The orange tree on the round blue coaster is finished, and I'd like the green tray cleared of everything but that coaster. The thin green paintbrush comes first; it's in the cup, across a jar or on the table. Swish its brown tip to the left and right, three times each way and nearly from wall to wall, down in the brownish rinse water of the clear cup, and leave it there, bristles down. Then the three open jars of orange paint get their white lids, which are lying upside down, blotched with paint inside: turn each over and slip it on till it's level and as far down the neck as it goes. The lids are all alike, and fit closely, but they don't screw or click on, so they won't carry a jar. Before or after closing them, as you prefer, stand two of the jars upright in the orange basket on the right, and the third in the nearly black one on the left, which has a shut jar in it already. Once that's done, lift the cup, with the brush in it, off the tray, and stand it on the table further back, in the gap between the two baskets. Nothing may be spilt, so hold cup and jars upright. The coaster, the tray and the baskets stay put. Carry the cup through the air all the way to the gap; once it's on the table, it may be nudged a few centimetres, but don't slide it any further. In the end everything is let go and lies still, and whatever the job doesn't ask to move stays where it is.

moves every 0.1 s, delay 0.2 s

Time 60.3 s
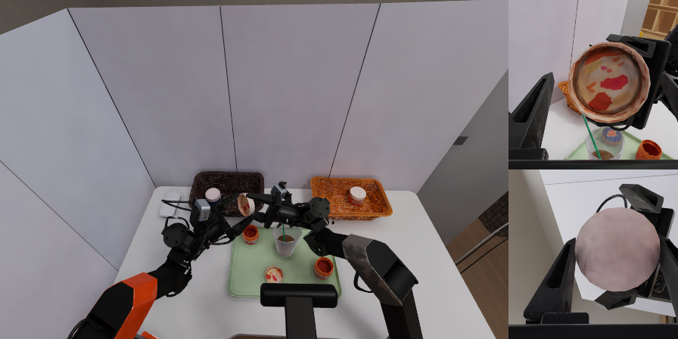C545 R489635352405471509470595491063 L492635351580479557554483418090

hold
L499500500
R504501501 L492502495
R507502502 L486504489
R515506503502500499490 L479504484499500498500
R523509504503501497490 L477501481498501497500
R530514503506502494490 L482501483494502496500
R534513498510502492490 L488500486491503494500
R523505498507501496490 L494499491494502496500
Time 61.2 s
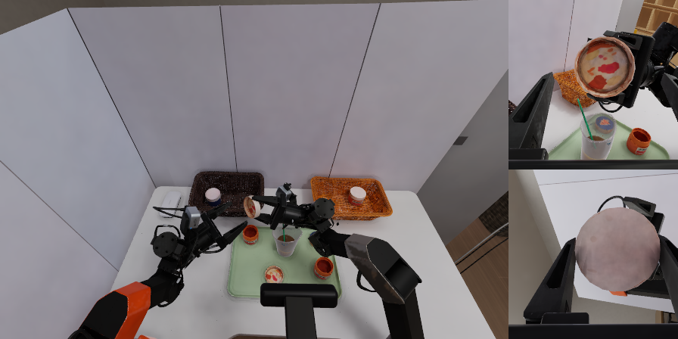C545 R495641353403476508476597494063 L485639345581481555550475417090

R521506494508501494490 L501499495492503496500
R523514490513501490490 L507499496487505493500
R530516490514503488490 L510499496485506492500
R531513489514503488490 L512498495485507492500
R531512487514502488490 L511498496485507492500
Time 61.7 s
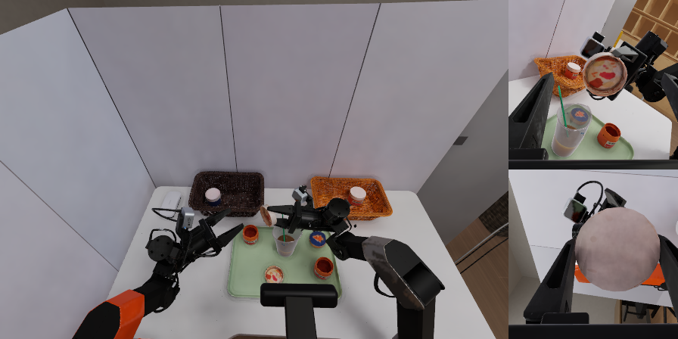C545 R507650350401491507492599514063 L486640343583484553540453422090

R530512488514502488490 L511498496486507492500
R530513488514502488490 L512499496485507492500
R530513487514502488490 L512501497484507492500
R530514487514502488490 L512501497484508492500
R530514488514502488490 L513501497485508492500
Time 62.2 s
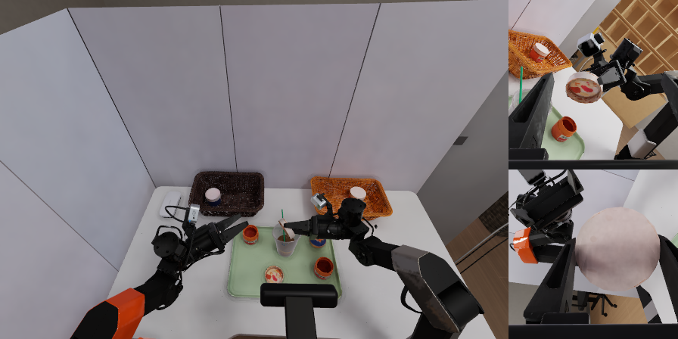C545 R521659344401512510515591539063 L491639341587485548523427435090

R529514489514503487490 L513502498485507492500
R529515489514503487490 L513502498484507492500
R529515487514502488490 L512501498484507492500
R529516488514503488490 L512500497485507492500
R529516488514503488490 L512501497485508492500
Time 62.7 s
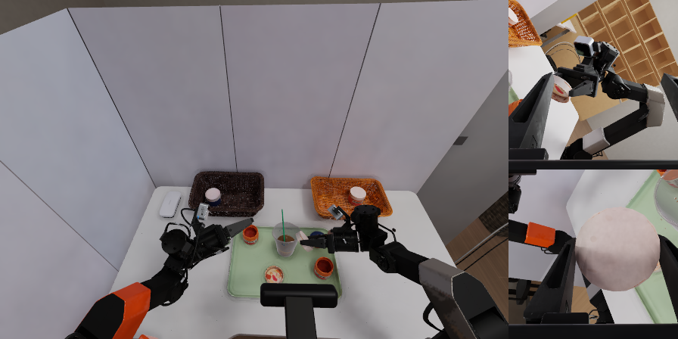C545 R534669339407532519536571560063 L496640340590485541504409459090

R529515488514502488490 L513501497485508492500
R529516488514502488490 L513502498485507492500
R529516489514503488490 L513502498485507492500
R529517488514503488490 L513502498485508492500
R528516488515502488490 L513502498484508492500
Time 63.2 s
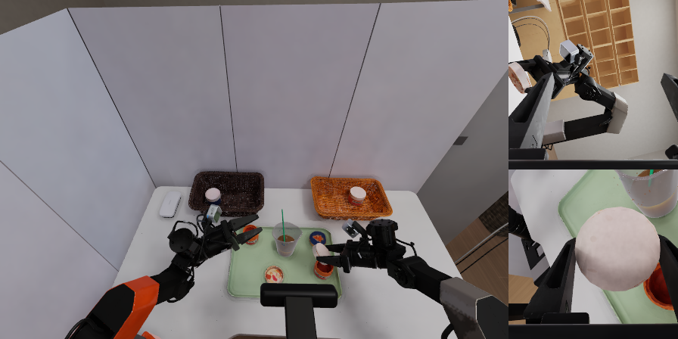C545 R548679334417546531552543574063 L502640338592482534486402487090

R526515489514502489490 L512502498486507493500
R522512490511502491490 L510502498489505494500
R518510492509502492490 L508502498491504495500
R511504496506502496490 L505502499495503498500
R509503497505501497490 L503502500
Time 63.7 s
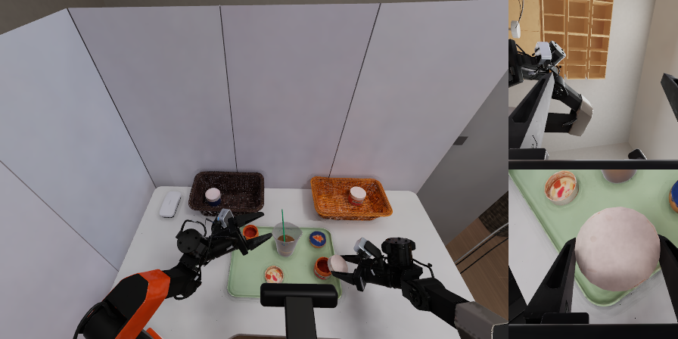C545 R560687329428554543559517579063 L507639337593478528474404513090

R509504497506501496490
R509505497505501496490
R508504497505501497490
R508503498504501497490
R507504498504501497490
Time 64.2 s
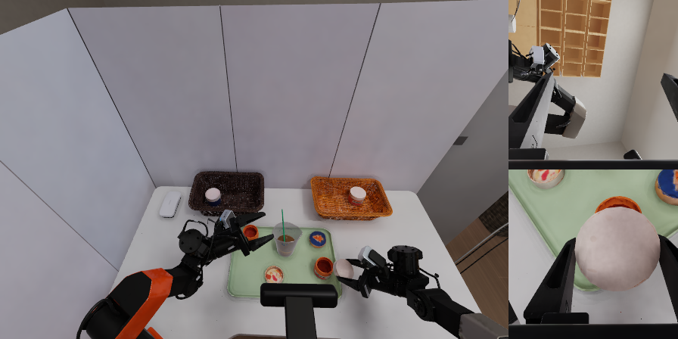C545 R563689328431554548561507579063 L507640337594479528474404514090

R507503498504501497490
R506503498503500497490
R504501499
R502501499
hold
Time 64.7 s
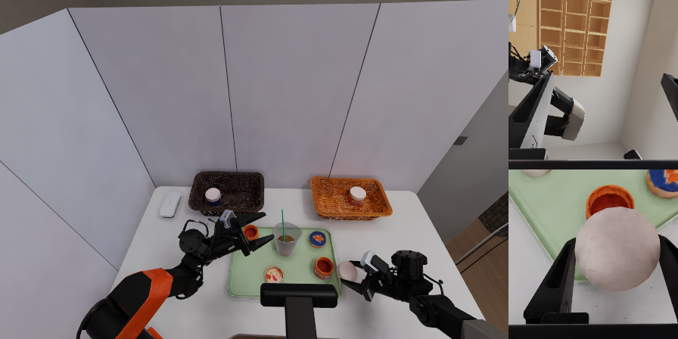C545 R566691327434555551561500579063 L507640337594479528474404514090

hold
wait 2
R498501502
R496502504
R489506508
R483510511
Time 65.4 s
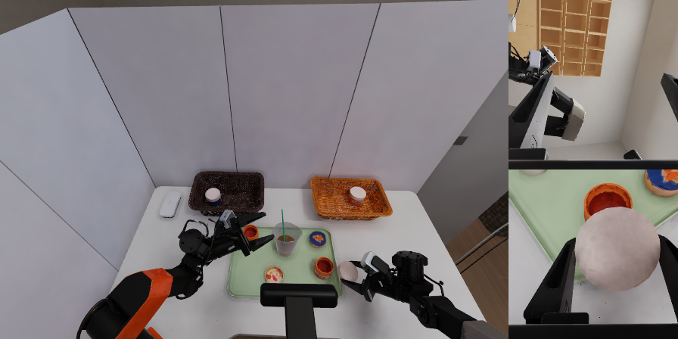C545 R566691327434554553562499578063 L507640337594479528474404514090

R479514512
R479516512
R483516510
R487517507
R491513505
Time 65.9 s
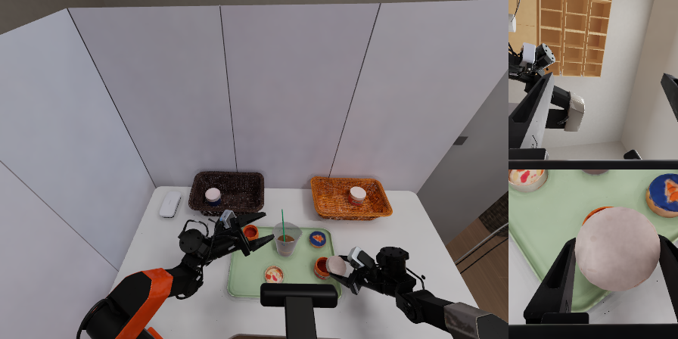C545 R558695334434553553562498578063 L507640337594479528474404514090

R492510504
R493506504
R493505504498500499490
R494506503496500495490
R494506503494500493490
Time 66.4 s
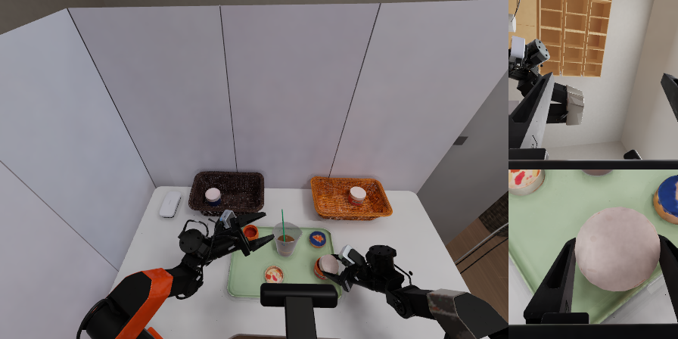C545 R555698336435555552562499578063 L507640337594479528474404514090

R495505502492499491490
R495505502492499490490
R496504502492499490490
R496505502491499489490
R496505502491500489490
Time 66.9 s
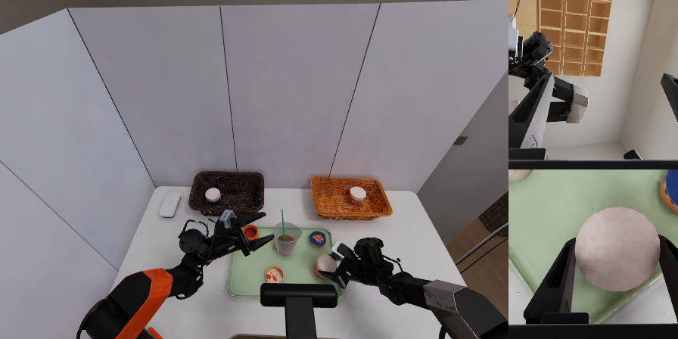C545 R554701337445570545563499578063 L507640337594479528474404514090

R496505501492499490490
R496506501494499493490
R497507501496499496490
R498506500
R498503500
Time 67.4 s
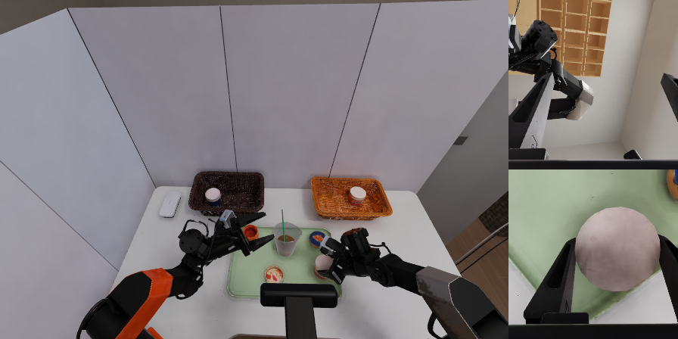C545 R553703337456582536562499578063 L507640337594479528474404514090

R498502500
R499502500
R499502499
R499502499
R499502499
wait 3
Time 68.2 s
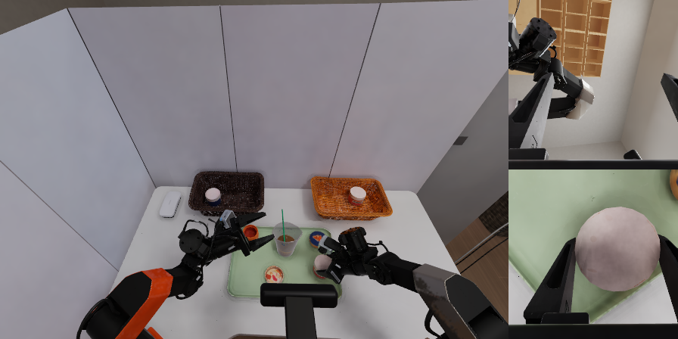C545 R553703338456582536562499578063 L507640337594479528474404514090

hold
R500501500500500500514
R500501500500500500513
R500500500500500500508
hold
hold
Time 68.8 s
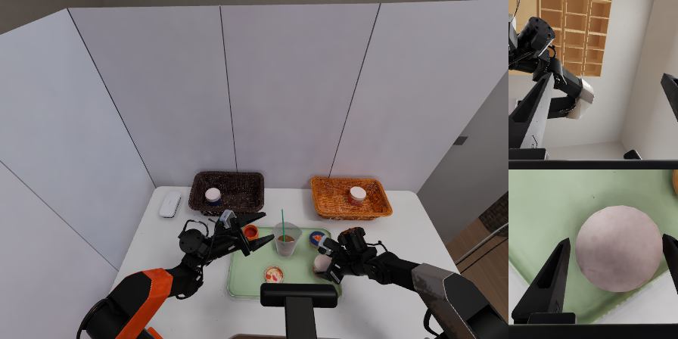C545 R553704337456583535562500579075 L507640337594479528474404514090

hold
R500499500
R500500500
R501504500502501502500
R501506499502500503500
R502509498503500504500
R503509500504501505500
R503509499502501504500
R503507499502500504500
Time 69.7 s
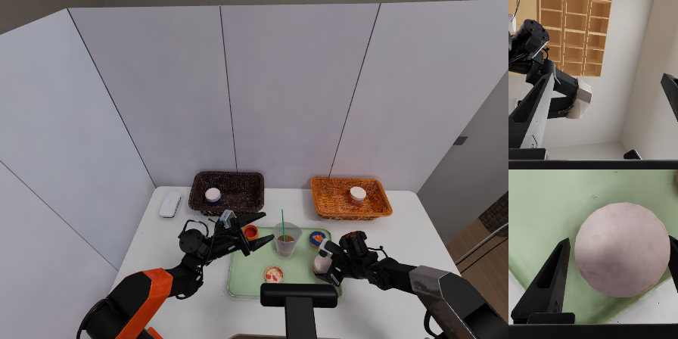C545 R552707337452579538562499579075 L507640337594479528474404514090

R502507500503500504500
R503508499502501503500
R502508499502501503500
R502506499
R502504499
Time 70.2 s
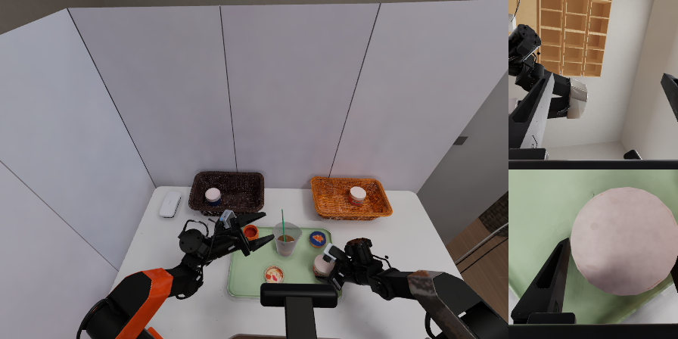C545 R553710337447573543562499579075 L507640337594479528474404514090

R501502500
hold
hold
hold
hold
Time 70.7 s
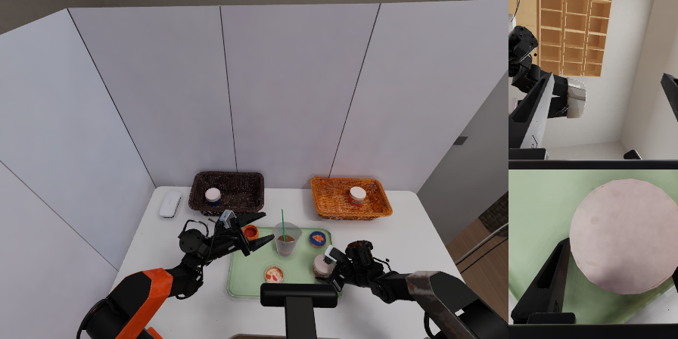C545 R553711337447573543562499578075 L507640337594479528474404514090

hold
R501500500500500501492
R500500500500500500492
R500500500500500500484
R500499501500500500484
R500500500500500500484
R500500500500500500484
R500500500500500500492
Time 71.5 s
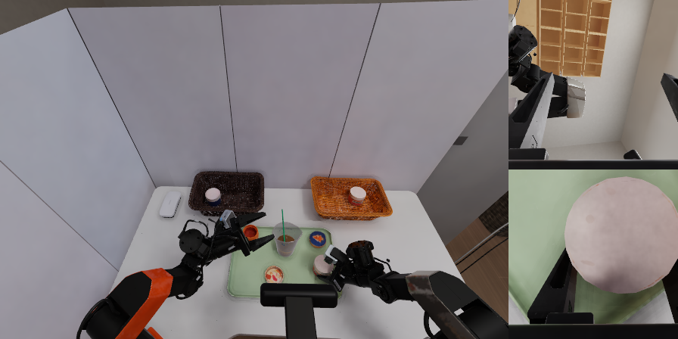C545 R554711337447573543562499578060 L507640337594479528474404514090

R500500500500500500492
R500500500500500500492
hold
R500499500
hold
R500494500
R500489500
R502480505500502500490
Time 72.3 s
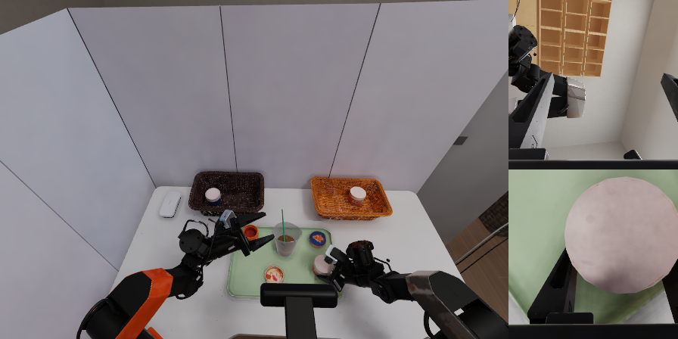C545 R554711337447573542562500578060 L507640337594479528474404514090

R503470511502504501490
R507461524503509501490
R511459531503512501490
R515459540503516501490
R517462544502518501490
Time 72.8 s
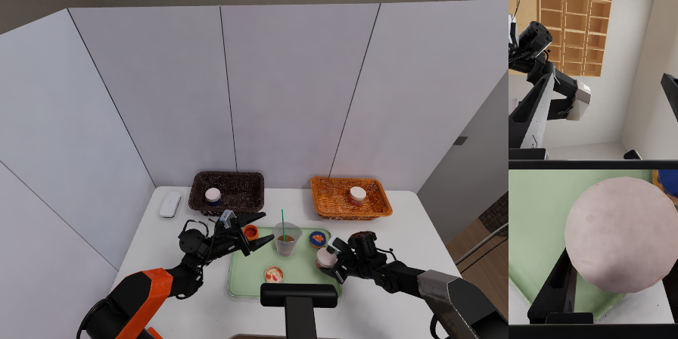C545 R557699343452575546570501571060 L507640337594479528474404514090

R516471541502517500490
R514480537501515500490
R512486531500512500490
R513488533500513500490
R514490535500514500490
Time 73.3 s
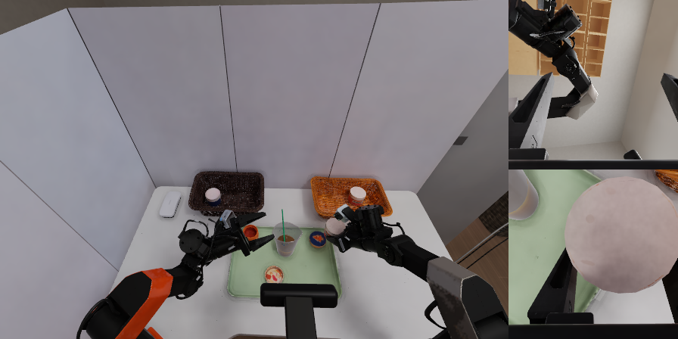C545 R565685360467573559587500549060 L507640337594479528474404514090

R512493531500512500490
R512498532500512500490
R514500534500514499490
R512501531500512499490
R511504531500512500490
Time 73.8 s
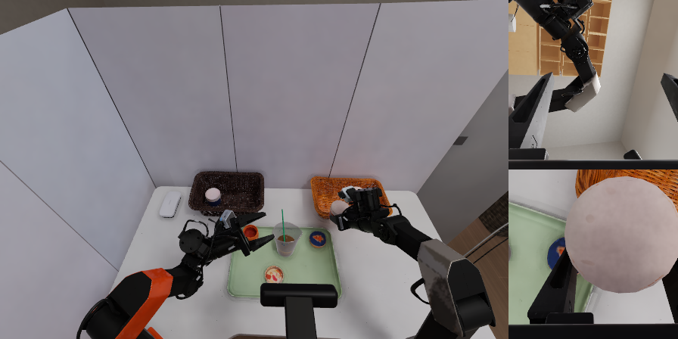C545 R572681376482573566596500526060 L507640337594479528474404514090

R514507534500514500490
R513508531500512500490
R511513531499511500490
R511516532499512500490
R509515527499509500490
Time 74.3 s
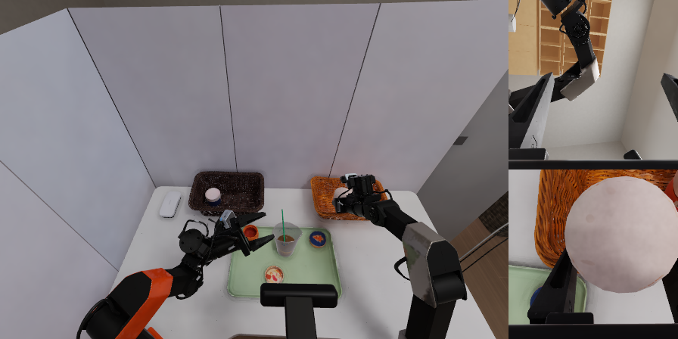C545 R578683390496573569600500505060 L507640337594479528474404514090

R507521525499505499490
R506525527499505499490
R505520521500504500490
R503525519
R503526519
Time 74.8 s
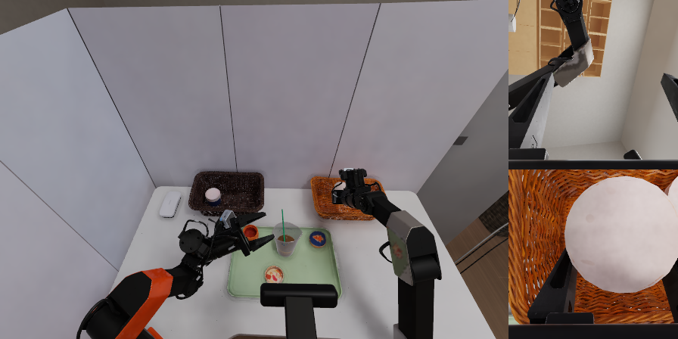C545 R581691402504573568600500494060 L507640337594479528474404514090

R502520516
R502518513
R501517512
R501514511
R501512508
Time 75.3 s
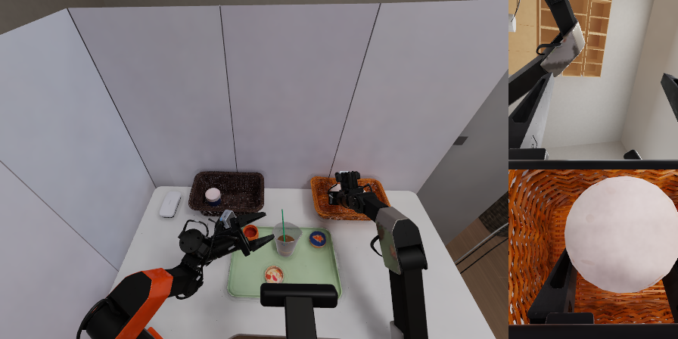C545 R582701408505574567600500493060 L507640337594479528474404514090

R501510506
R502508505
R501505503
R501505502
R501506502
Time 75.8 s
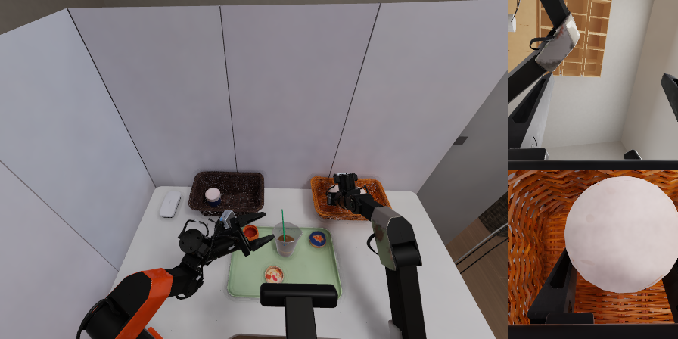C545 R582706411505574568600500493060 L507640337594479528474404514090

R501506502
R501505502
R501503502
R501500502
R501499501
